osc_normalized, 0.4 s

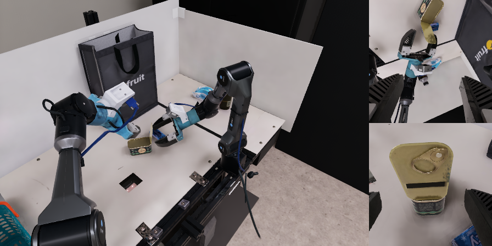R 287 -161 82, 54 74 -40, 80 -60 -3, 88. L 230 6 310, 25 -68 -69, 93 -3 37, 75. Camera -284 332 804, 49 -57 -66, -76 -65 0

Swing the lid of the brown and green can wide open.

[0.000, 0.000, 0.000, 0.000, 0.000, 0.000, -0.83, 0.000, 0.000, 0.000, 0.000, 0.000, 0.000, -0.58]
